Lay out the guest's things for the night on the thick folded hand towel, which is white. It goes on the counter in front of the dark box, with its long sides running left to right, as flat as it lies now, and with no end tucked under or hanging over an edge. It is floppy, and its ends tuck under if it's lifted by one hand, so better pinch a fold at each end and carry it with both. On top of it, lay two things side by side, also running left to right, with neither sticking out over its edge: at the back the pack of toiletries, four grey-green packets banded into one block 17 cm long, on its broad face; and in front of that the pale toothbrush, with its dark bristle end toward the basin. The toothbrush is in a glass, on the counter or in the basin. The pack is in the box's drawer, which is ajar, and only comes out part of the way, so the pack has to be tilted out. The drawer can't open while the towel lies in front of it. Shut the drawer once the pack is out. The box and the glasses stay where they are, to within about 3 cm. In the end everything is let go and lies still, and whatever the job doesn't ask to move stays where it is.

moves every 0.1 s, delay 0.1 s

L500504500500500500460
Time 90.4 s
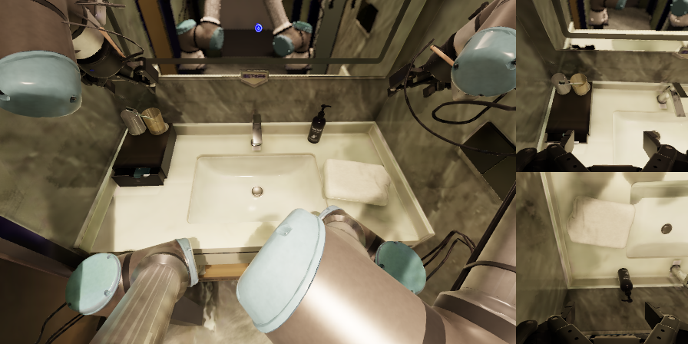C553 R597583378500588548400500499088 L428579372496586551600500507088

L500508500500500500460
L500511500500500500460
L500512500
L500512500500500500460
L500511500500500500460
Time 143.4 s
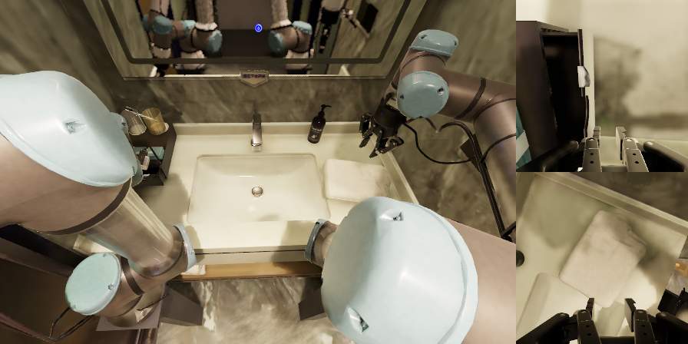C553 R589627369500600499541500409042 L379672367465594503505506400024

L499499513
L499499512501500502500
L499500511
L499500510
L499500509
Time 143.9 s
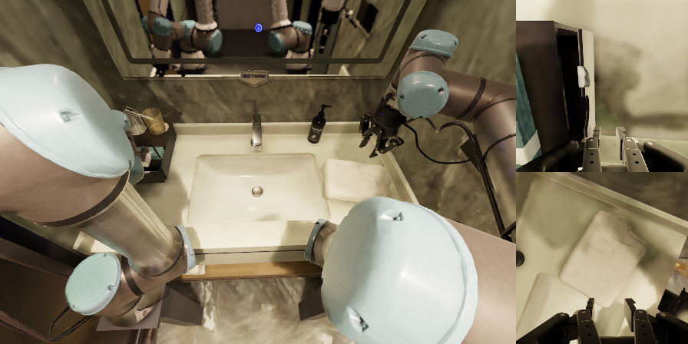C553 R589627369500600499541500409042 L379672370464593504505506400024

L499499508501500501500
L499499508
L499499507
L500499507
L500499506
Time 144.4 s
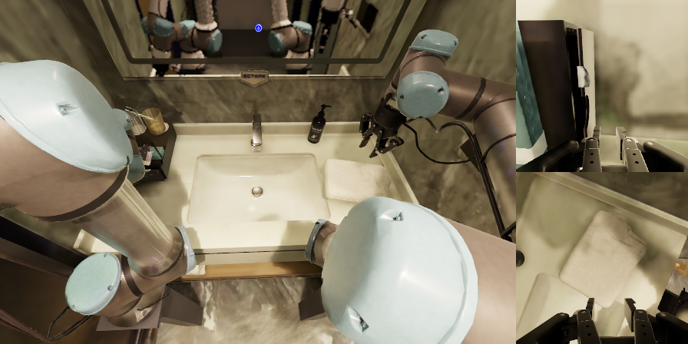C553 R589627369500600499541500409042 L379672372463593505505507400024

L500499506
L500500506
L500500506501500501500
L500500506
L499499506
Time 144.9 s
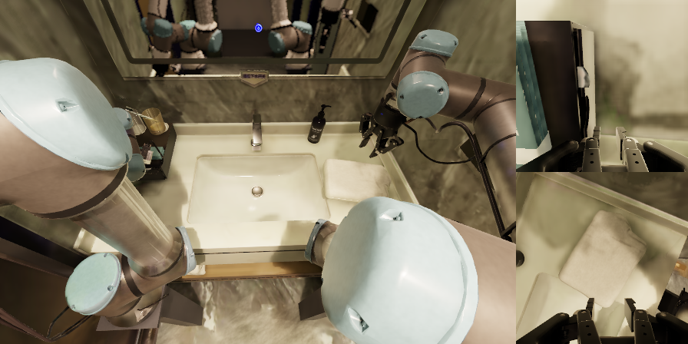C553 R589627369500600499541500409042 L379672373463593505505508400024

L499499506
L499499506
L499499505
L500500504
L500500503
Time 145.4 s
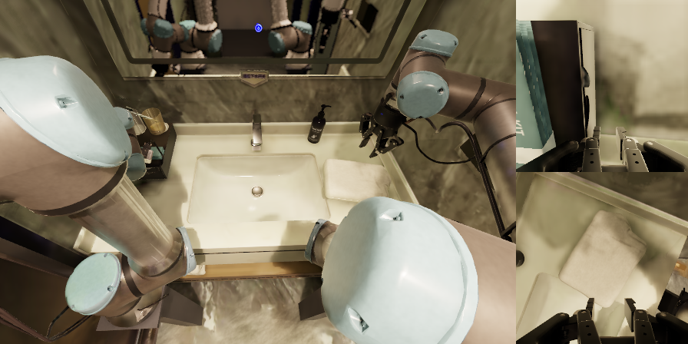C553 R589627369500600499541500409042 L379672375463593506505508400024

L500500502
L500499502
hold
hold
hold
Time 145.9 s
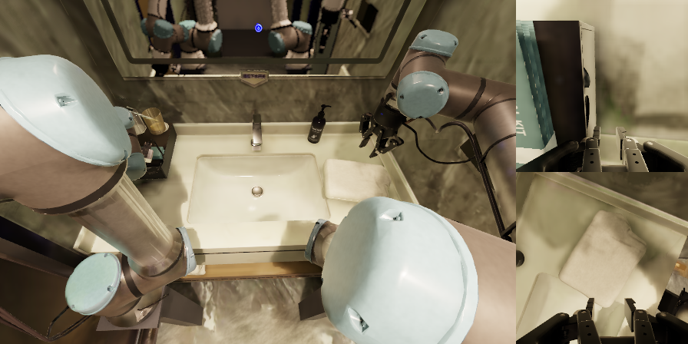C553 R589627369500600499541500409042 L378672375462592506505508400024

hold
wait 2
L501487492498500500500
L501474485496500500500
L509460481497498498518
L518451478497496495518
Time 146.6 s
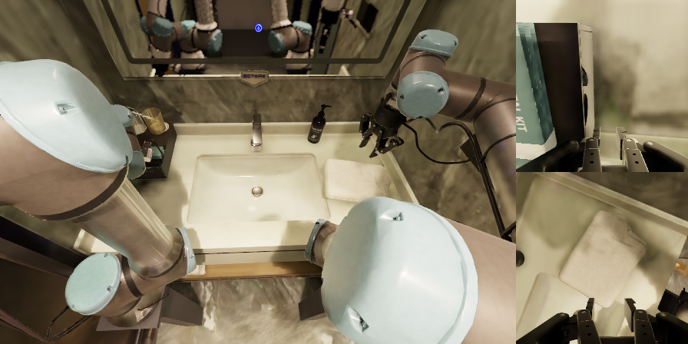C553 R589627369500600499541500409042 L379670374462593505505507400024

L525446477498494493518
L531443477499492491518
L535442477500491491511
L536441477500491490500
L528455483500493493500
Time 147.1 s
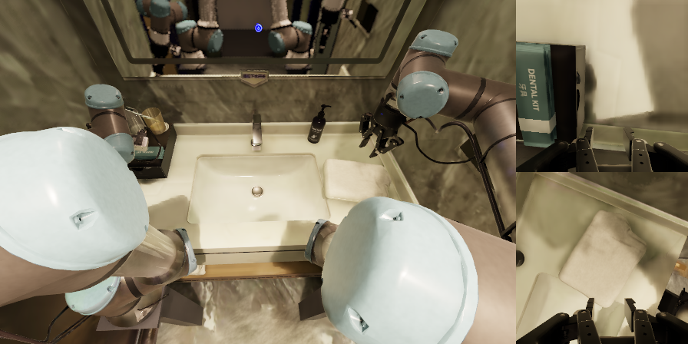C553 R589627369500600499541500409042 L386654368469595500512504401042

L519469488500495495500
L511482493500497497500
L506491496
L503496498
L502498499
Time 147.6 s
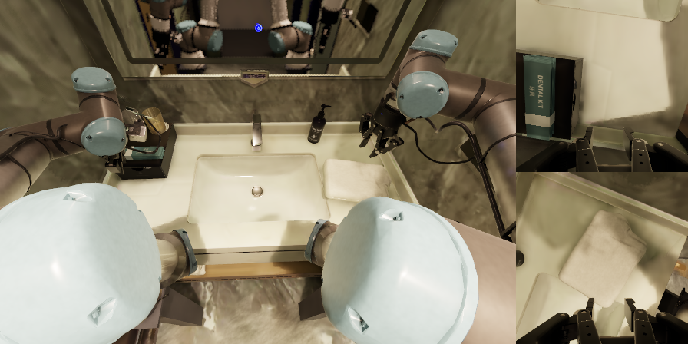C553 R589627369500600499541500409042 L392644364474597499517503402042

hold
hold
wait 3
R504505503
R515517509501499499500
R531536516502498498500
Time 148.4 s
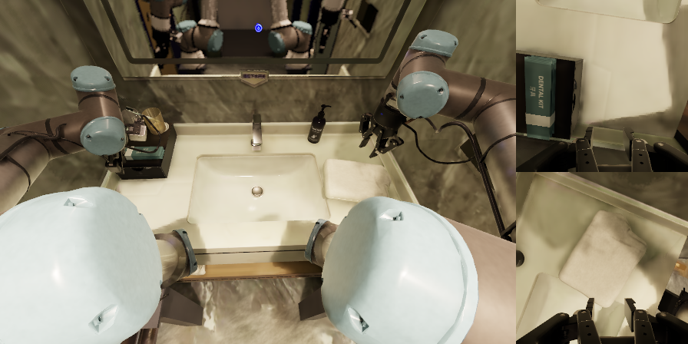C553 R589627369500600499541500409042 L392644364474597499517504402042

R549556522503496497500
R563574522503495496500
R572586517503494495500
R574591509503493495500
R570588500502493495500
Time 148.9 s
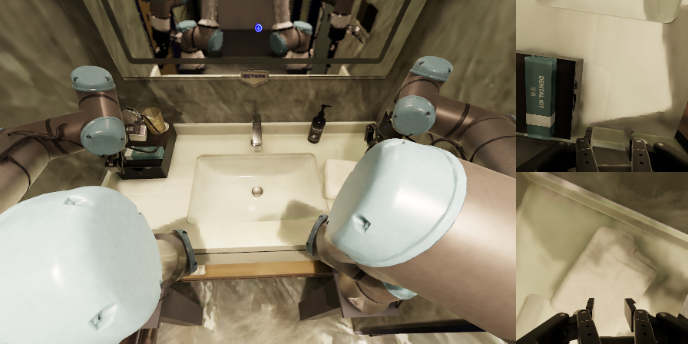C553 R606647375503600502545501411042 L392644364474597499517504402042

R560577494502494495500
R545558491501495496500
R529538492501497497500
R517522494
R509511497
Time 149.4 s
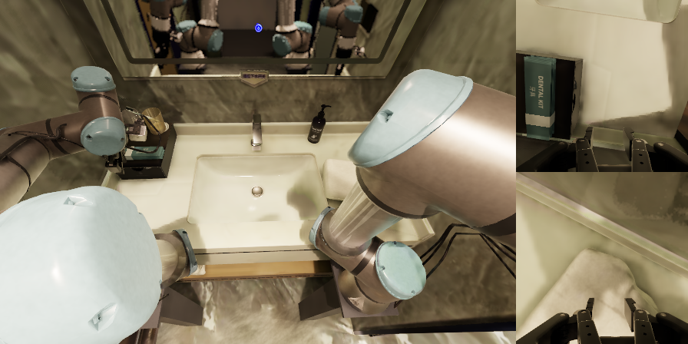C553 R619665374507600504550500413042 L392644364474597499517504402042

R505505498
R502502499
R501501500
hold
hold
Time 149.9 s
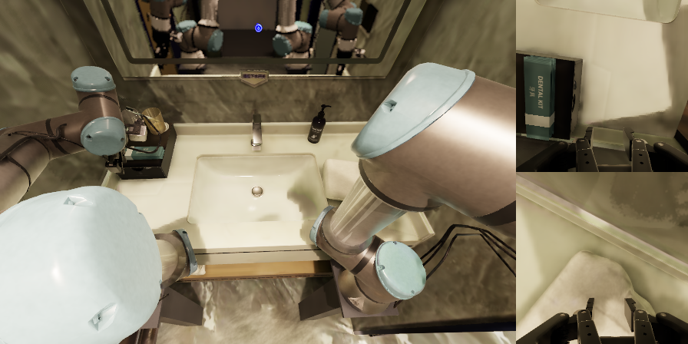C553 R621667373508600505551500414042 L392644364474597499517503402042

hold
hold
hold
hold
hold
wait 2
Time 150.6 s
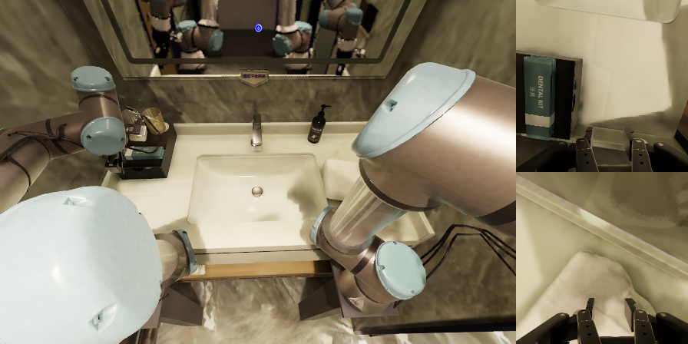C553 R621667373507600504550500414042 L392644364474597499517503402042

L502500502
L511500507501500499500
L524499515502499498500
L541498523503498497500
L559497530504497496500
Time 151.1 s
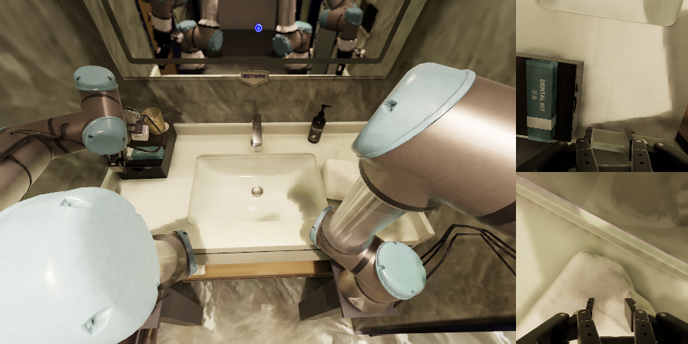C553 R621667373508600504550500414042 L394644365475597500518504402042

L577497534504496495500
L595497534504496494500
L611497532503495493500
L624497526503495492500
L634498517502494492500
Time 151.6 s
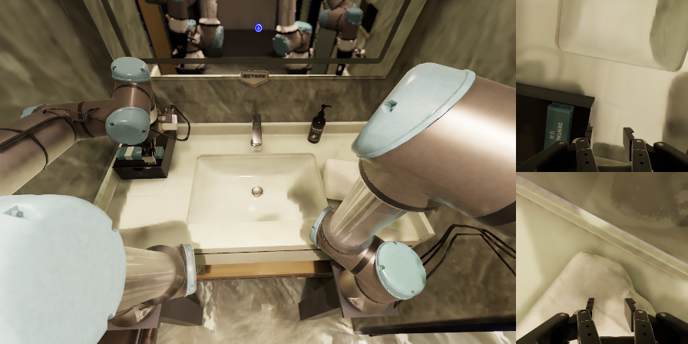C553 R621667373508600504550500414042 L418643375480598503522507403042

L605499509501495494500
L609500500500495494500
L612501492499495495500
L619502483499495495500
L622503475498494495500
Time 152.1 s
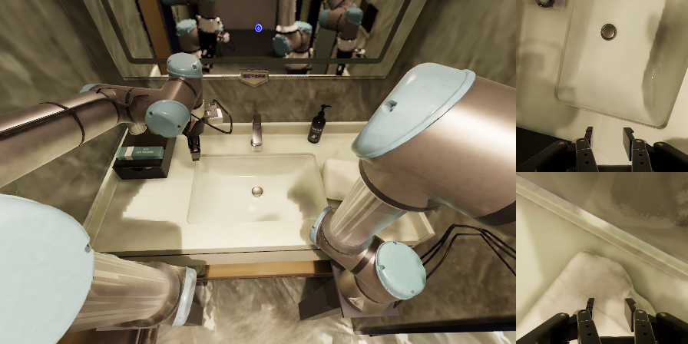C553 R621667373508600505550500414042 L453643377487599503528506404042

L616503469498494496500
L603503466498495497500
L584503468498496498500
L562502474498497499500
L540502483
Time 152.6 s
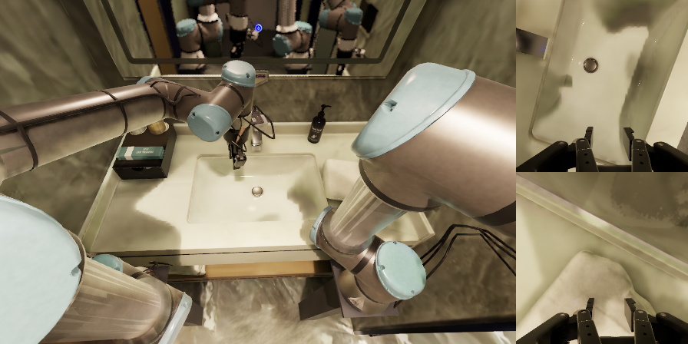C553 R621667373508600505550500414042 L485644369491600500533504406042

L523501490
L512501495
L506500498
L503500499
hold
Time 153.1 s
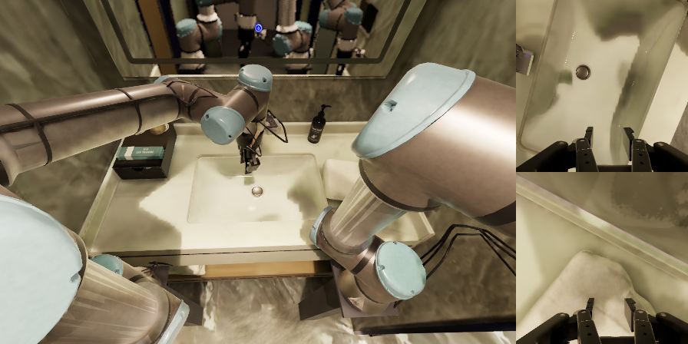C553 R621667373508600504550500414042 L493644365491600499534502406042

hold
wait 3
L507500505501500499500
L531502517502498497500
L568506532504496495500
L610514545506493492500
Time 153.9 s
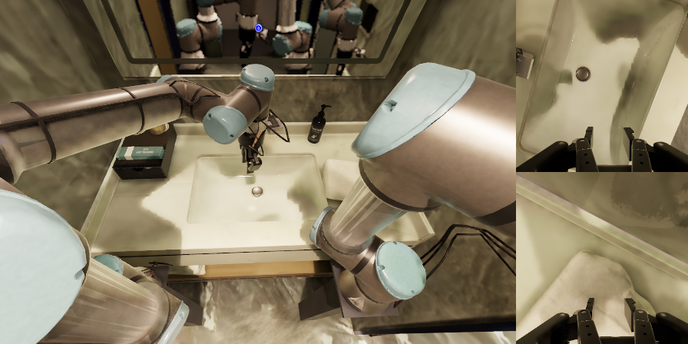C553 R621667373508600505550500414042 L496644367492600500535503406042

L598513538505494493500
L628523539506492491500
L598520527504494493500
L626531524504493490500
L597526516503494492500
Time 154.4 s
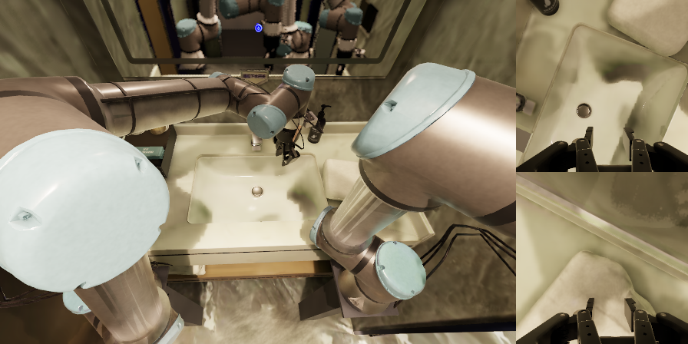C553 R621667373508600504550500414042 L527649378499600505541505409042

L622537510502493490500
L634546502502493489500
L609539499501494491500
L606542492501495492500
L583535490500496493500
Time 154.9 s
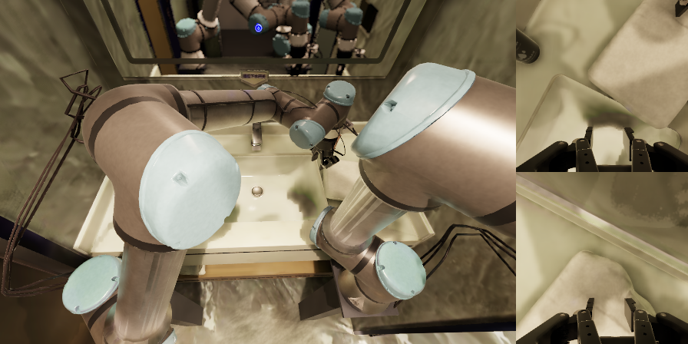C553 R621667373508600504550500414042 L562660381509599507548502412042

L559526491500497495500
L537517493500498497500
L520509496
L510505498
L505502499
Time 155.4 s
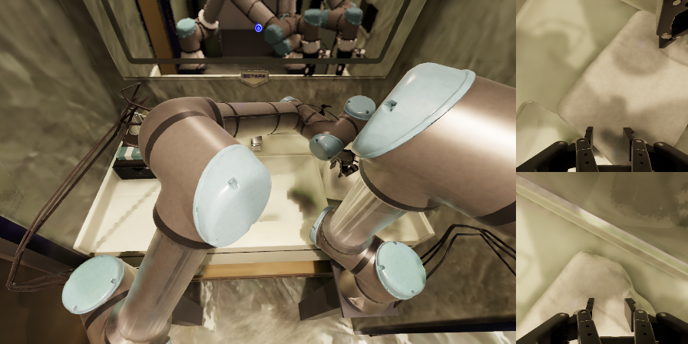C553 R621667373508600504550500414042 L579667379513599508551500414042

L503501500
hold
hold
hold
hold
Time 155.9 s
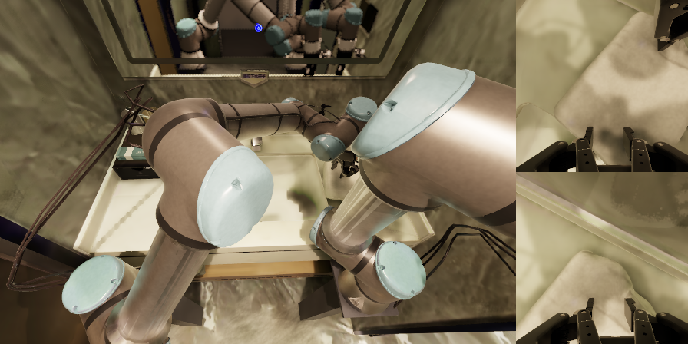C553 R621667373508600504550500414042 L580667379513599508551500414042

hold
L499501500
L499502500
L499503500
L499504500
L499505499499500501500
L499506499
L499506499
L500505500
L500504500
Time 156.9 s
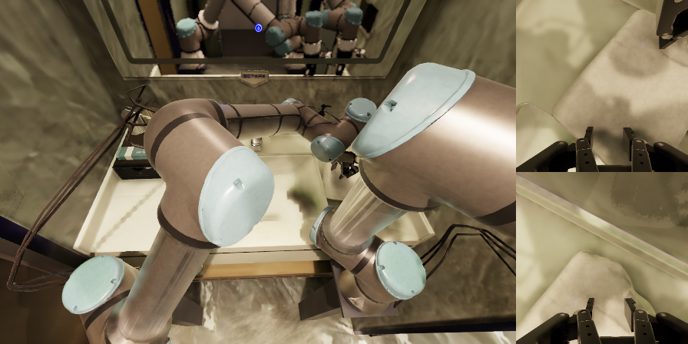C553 R621667373508600504550500414042 L580669378513599507551500414042

L500504500
L500504500
L500504500500500501500
L500504500
L500504500
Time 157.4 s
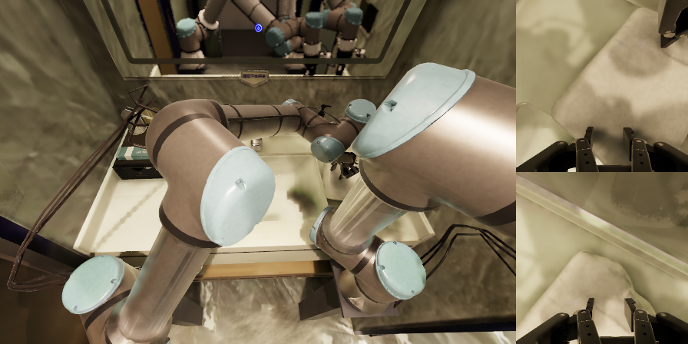C553 R621667373508600504550500414042 L580670378512599507551500414042

L500504500499500501500
L500504500
L500505500
L500505500
L500505500499500501500
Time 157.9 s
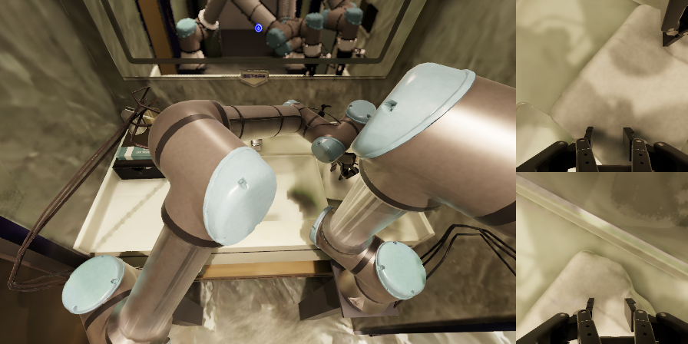C553 R621667373508600504550500414042 L580671379512599507551500414042

L500500500500500500500
hold
hold
hold
L500500500500500500460
L500500500500500500460
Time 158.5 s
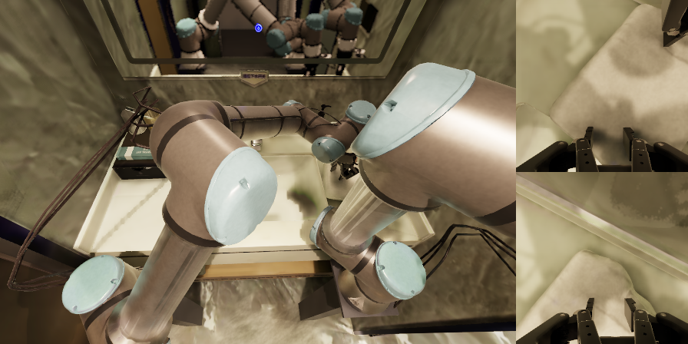C553 R621667373508600504550500414042 L581671379512599507551500414042

L499500500500500500460
hold
L499500500500500500466
L499500500500500500481
L500500500500500500491
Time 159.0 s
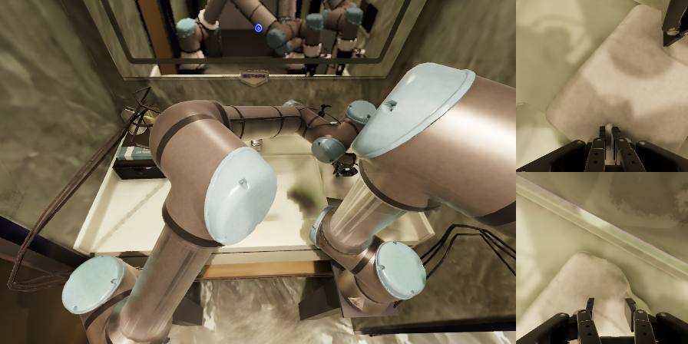C553 R621667373508600504550500414042 L581671379512599507551500414010

L500500500500500500491
L500500500500500500491
hold
hold
hold
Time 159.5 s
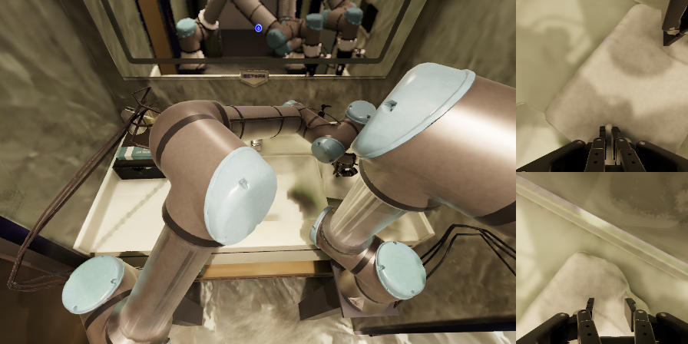C553 R621667373508600504550500414042 L580671378512599507551500414010

hold
hold
hold
hold
hold
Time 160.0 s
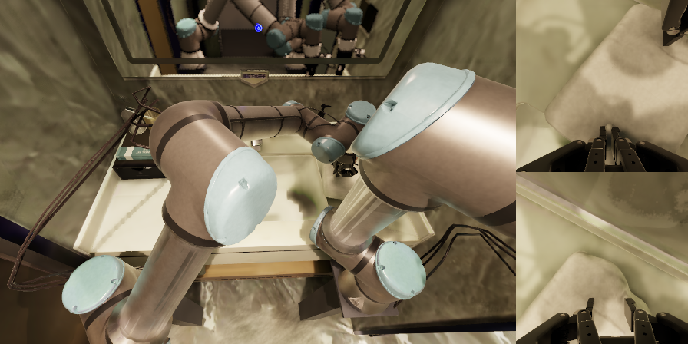C553 R621667373508600504550500414042 L580671378512599507551500414010

hold
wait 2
R500501500
R500502500
R500503500
R500504500
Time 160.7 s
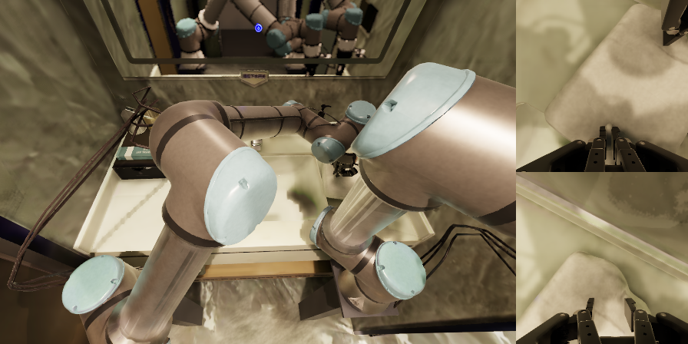C553 R621667373508600505550500414042 L580671378512599507551500414009

R499504499
R499505499
R499505499
R499505499
R499505500
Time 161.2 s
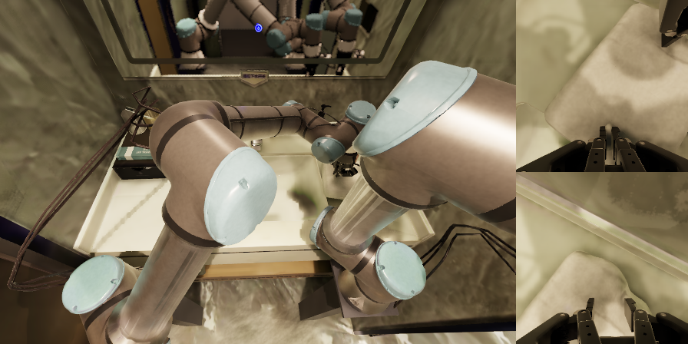C553 R621668373508600505550500414042 L580671378512599507551500414009

R499505500
R500504500
R499503500
R499503499
R499504499
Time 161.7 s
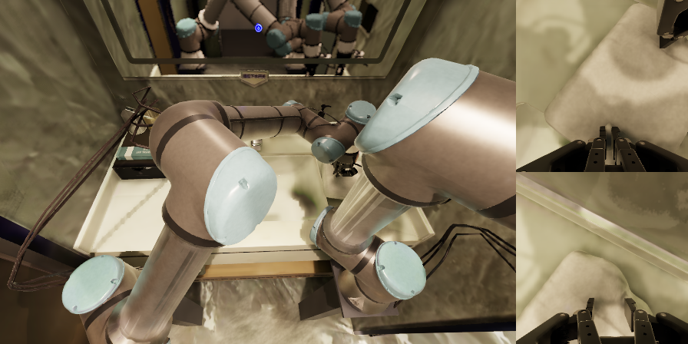C553 R621669373508600505550500414042 L580671378512599507551500414009

R499504499
R499505499
R499505500
R499505500
R500500500
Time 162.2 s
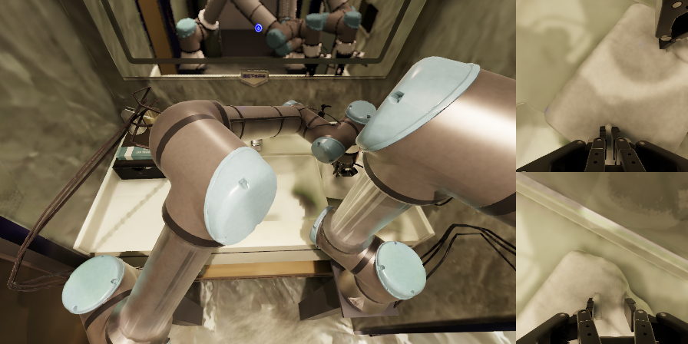C553 R621670373508600505550500414042 L580671378512599507551500414009

R500500500
hold
hold
R500499500500500500460
R500499500500500500460
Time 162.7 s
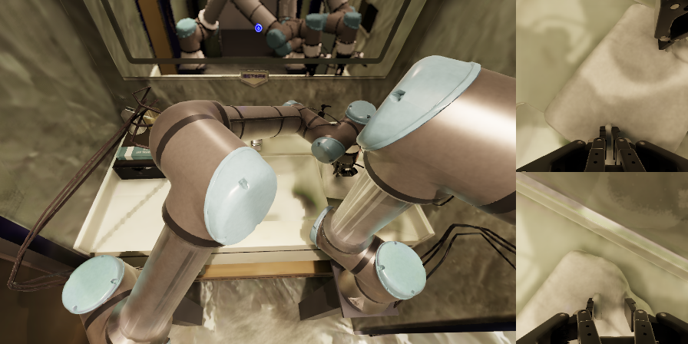C553 R621671373508600505550500414042 L580671378512599507551500414009

R500500500500500500460
hold
R500500500500500500466
R500500500500500500482
R500500500500500500486
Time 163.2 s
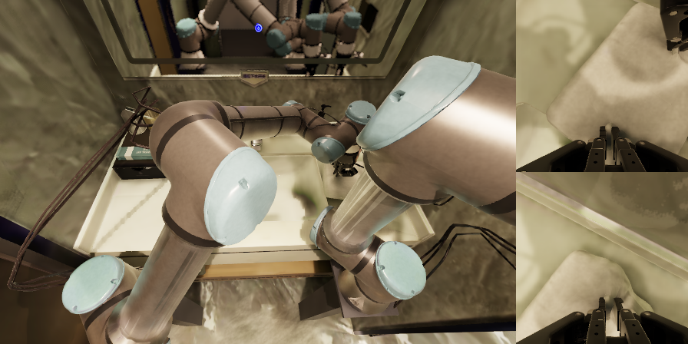C553 R621671373508600505550500414012 L581671378512599507551500414009

R500500500500500500490
R500500500500500500491
R500500500500500500491
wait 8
R500490500 L500490500
R500480500 L500480500
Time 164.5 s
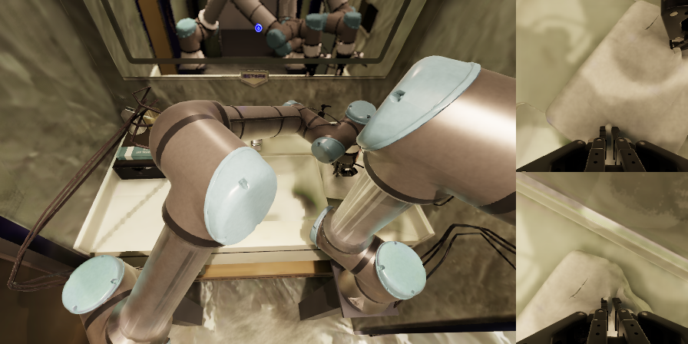C553 R621671373507600505550500414010 L580671378512599507551500414009

R500470500 L500470500
R501464500 L501462501
R501470500 L501469501
R500479500 L501477501
R500488500 L501486501
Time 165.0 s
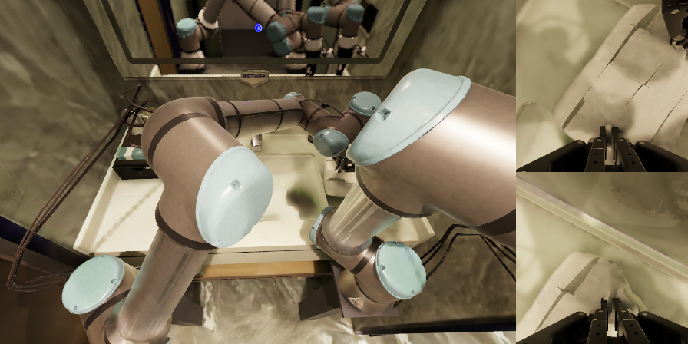C553 R621663373507600505550500414010 L580664378511599507551500414009

R500494500 L501492501
R500497500 L501496501
hold
hold
hold
